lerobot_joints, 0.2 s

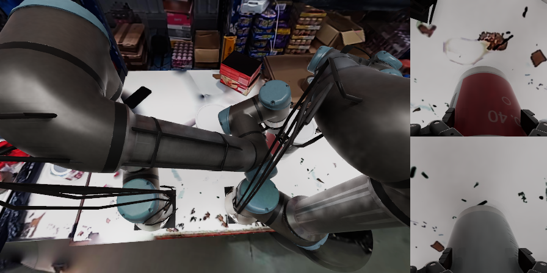R joints -125 -92 -111 -88 105 -146, 270 -448 161, -13 41 -90, -95 -31 0, 88. L joints 8 -89 124 -150 -86 -9, 228 -321 164, 14 -41 -90, 95 31 0, 88. Camera -111 6 757, 50 -6 -86, -6 -100 3
{"right_j1.pos": -124.9, "right_j2.pos": -91.6, "right_j3.pos": -111.3, "right_j4.pos": -87.7, "right_j5.pos": 105.0, "right_j6.pos": -145.8, "right_grip.pos": 100, "left_j1.pos": 8.3, "left_j2.pos": -89.1, "left_j3.pos": 124.5, "left_j4.pos": -150.3, "left_j5.pos": -86.0, "left_j6.pos": -8.9, "left_grip.pos": 100}

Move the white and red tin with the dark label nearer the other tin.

{"right_j1.pos": -114.9, "right_j2.pos": -90.4, "right_j3.pos": -112.1, "right_j4.pos": -88.7, "right_j5.pos": 104.3, "right_j6.pos": -147.6, "right_grip.pos": 100, "left_j1.pos": 7.5, "left_j2.pos": -93.7, "left_j3.pos": 128.4, "left_j4.pos": -148.9, "left_j5.pos": -80.8, "left_j6.pos": -20.5, "left_grip.pos": 100}
